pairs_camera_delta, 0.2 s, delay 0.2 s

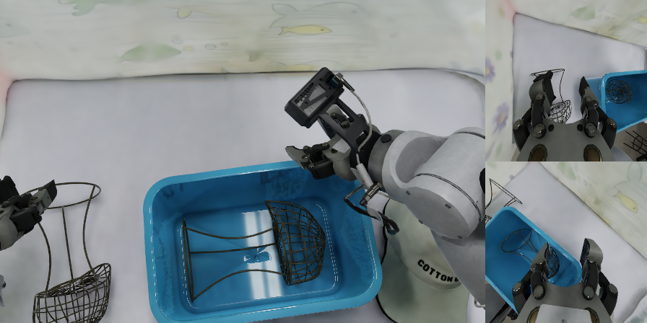R 90 -36 715, -56 -23 79, 67 -69 28, 62. L -291 43 698, 19 -44 88, 95 -16 -28, 47. Camera 919, 0 -30 -95

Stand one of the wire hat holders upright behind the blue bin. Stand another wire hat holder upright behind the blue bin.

R: position x=-35 y=+37 z=+6 rotation rx=-3.7 ry=-2.2 rz=-11.4 grip=-22 | L: position x=-24 y=+57 z=+27 rotation rx=-7.0 ry=+3.5 rz=-4.5 grip=-7
